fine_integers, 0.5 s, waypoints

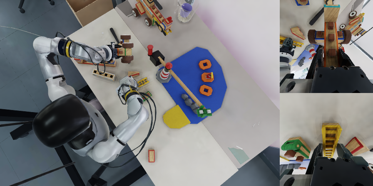R 288 42 15, 29 -3 -96, 18 98 2, 31. L 316 192 187, 70 2 -72, 54 65 54, 31. Camera 177 -135 900, 11 15 -98, 78 -63 0
28792,4235,1537,2568,28384,-117,3119,31601,19239,18659,10081,21970,4331,3140

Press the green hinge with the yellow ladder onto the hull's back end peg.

29063,3826,4501,2630,28519,-261,0,31594,19238,18669,10061,21977,4344,0
